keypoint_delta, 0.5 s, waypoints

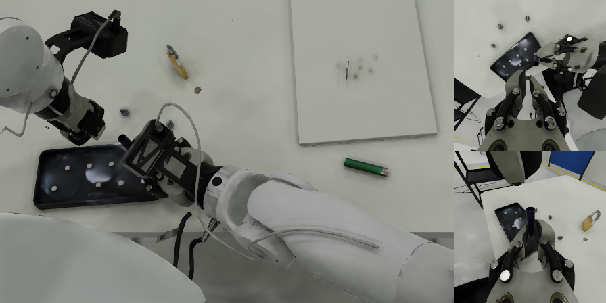R -264 780 422, -83 16 53, 53 -5 85, 12. L -301 706 422, 10 98 14, 82 -1 -58, 7. Camera 860, -15 87 46, 99 17 0

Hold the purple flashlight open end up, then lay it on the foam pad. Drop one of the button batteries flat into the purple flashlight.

R488533496508458521498461500 L515507504493499505504499497
